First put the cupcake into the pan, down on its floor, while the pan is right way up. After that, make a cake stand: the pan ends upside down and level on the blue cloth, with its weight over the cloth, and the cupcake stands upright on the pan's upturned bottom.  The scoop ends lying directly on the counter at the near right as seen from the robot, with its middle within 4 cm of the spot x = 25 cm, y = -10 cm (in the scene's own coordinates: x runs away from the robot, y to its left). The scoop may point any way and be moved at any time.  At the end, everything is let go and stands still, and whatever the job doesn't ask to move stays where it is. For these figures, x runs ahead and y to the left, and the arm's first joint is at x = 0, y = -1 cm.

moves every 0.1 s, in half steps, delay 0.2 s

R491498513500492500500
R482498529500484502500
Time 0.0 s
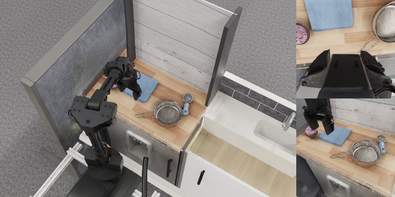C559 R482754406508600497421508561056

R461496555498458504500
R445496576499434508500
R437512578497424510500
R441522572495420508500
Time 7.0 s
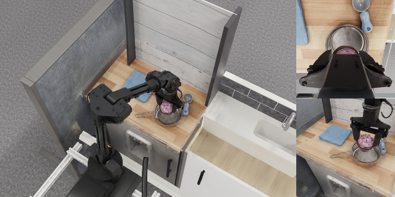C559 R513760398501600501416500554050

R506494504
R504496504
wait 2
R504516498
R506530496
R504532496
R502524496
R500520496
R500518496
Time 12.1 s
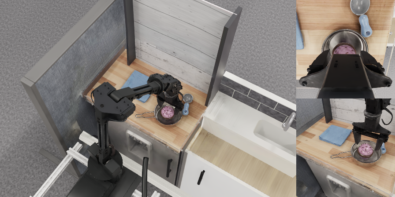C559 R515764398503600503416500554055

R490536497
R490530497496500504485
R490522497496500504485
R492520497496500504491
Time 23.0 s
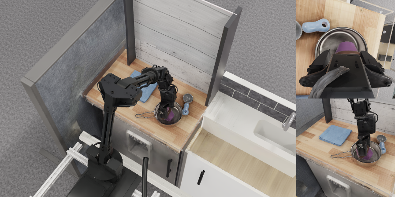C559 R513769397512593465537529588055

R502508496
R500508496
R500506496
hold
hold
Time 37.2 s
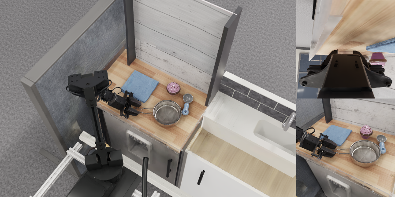C559 R489772401582556488485500401028

R498500500500498500479
R498500500500498500490
R498500502500498500493
R498500502500498500493
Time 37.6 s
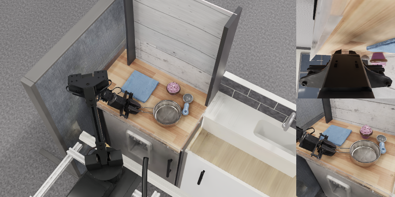C559 R489772401582556487485500401014

R498500500500500500493
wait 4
R500482496502498502507
R502464494504496504500
R498424504520504497500
R493388514538512492500
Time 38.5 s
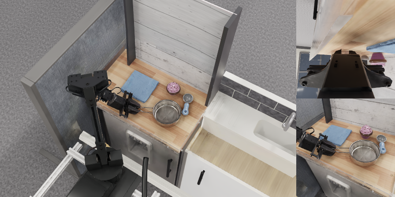C559 R488771401581557487486498401015

R491394519563522486500
R491414519581528481500
R489434521583526483500
R487446521583522485500
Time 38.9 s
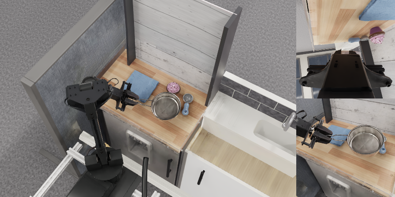C559 R487756402585552491474526407015

R487456519583520487500
R487460519583518489500
R487474519580514491500
R489484515578514491500
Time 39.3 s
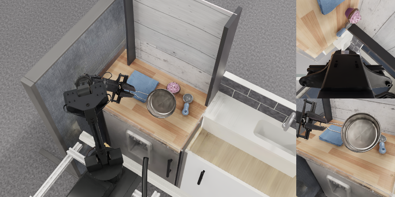C559 R485748406591542503467576444015

R489488513578510493500
R489490513578508495500
R487490517578506499500
R487494517578504503500
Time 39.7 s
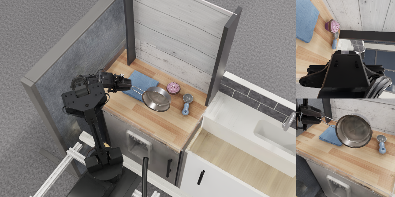C559 R482744410593532517467594505015

R487500517578500505500
R487502517578498505500
R487506517575498507500
R487510517575496511500
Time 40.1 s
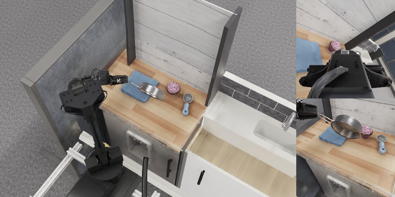C559 R479743415593521529464570561015

R487512517575492513500
R487514517573492513500
R489512513551492511500
R491510511530494506500
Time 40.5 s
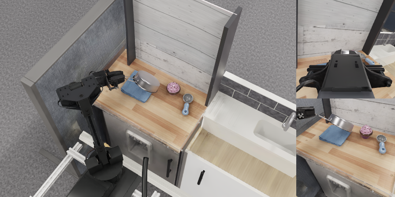C559 R476744419591510540458519589015

R494502506516496503500
hold
hold
hold
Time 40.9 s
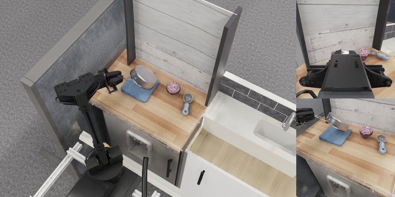C559 R475746420590506544456500590015

R502506502502500502500
R502516504502502506500
R498526502
R496532498500502500500
